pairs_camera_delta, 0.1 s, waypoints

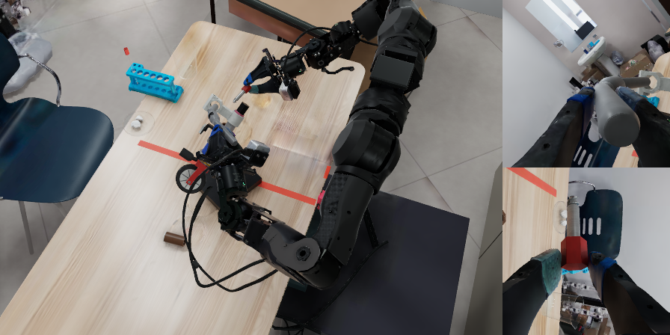R -8 -210 1397, -90 40 16, -38 -57 -73, 19. L -65 -80 1119, -19 -89 41, 65 20 73, 15. Camera 1240, 0 -56 -83

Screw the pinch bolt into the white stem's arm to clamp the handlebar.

R: position x=+1 y=-12 z=-37 rotation rx=+15.6 ry=-10.4 rz=-11.3 grip=-19 | L: position x=+0 y=+0 z=+1 rotation rx=+0.1 ry=+0.0 rz=-0.3 grip=-15
